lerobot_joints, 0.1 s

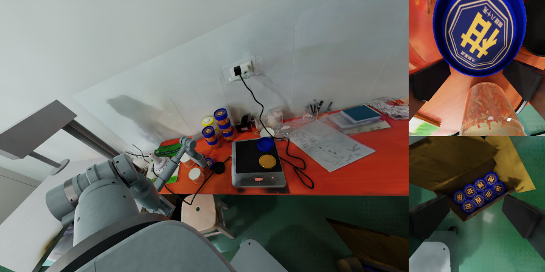R joints 115 -77 -87 -78 18 51 -6, 486 -412 -145, 42 1 -91, -3 -100 -2, 88. L joints -103 -71 75 -115 -22 102 3, 380 623 24, 0 0 -100, 3 -100 0, 87. Base. Head 50 54. Camera 247 36 798, 30 69 -66, 68 -64 -36
{"right_j1.pos": 115.0, "right_j2.pos": -76.8, "right_j3.pos": -86.7, "right_j4.pos": -77.5, "right_j5.pos": 17.8, "right_j6.pos": 50.5, "right_j7.pos": -6.3, "right_grip.pos": 100, "left_j1.pos": -102.6, "left_j2.pos": -71.3, "left_j3.pos": 75.1, "left_j4.pos": -114.6, "left_j5.pos": -22.0, "left_j6.pos": 102.1, "left_j7.pos": 3.3, "left_grip.pos": 99, "forward.pos": 0.0, "left.pos": 0.0, "turn_left.pos": 0.0, "pan.pos": 50.0, "tilt.pos": 54.0}

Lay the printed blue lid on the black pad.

{"right_j1.pos": 115.0, "right_j2.pos": -76.8, "right_j3.pos": -86.7, "right_j4.pos": -77.5, "right_j5.pos": 17.8, "right_j6.pos": 50.5, "right_j7.pos": -6.3, "right_grip.pos": 99, "left_j1.pos": -103.9, "left_j2.pos": -71.7, "left_j3.pos": 75.1, "left_j4.pos": -113.6, "left_j5.pos": -21.7, "left_j6.pos": 102.3, "left_j7.pos": 3.8, "left_grip.pos": 100, "forward.pos": 0.0, "left.pos": 0.0, "turn_left.pos": 0.0, "pan.pos": 49.9, "tilt.pos": 54.0}
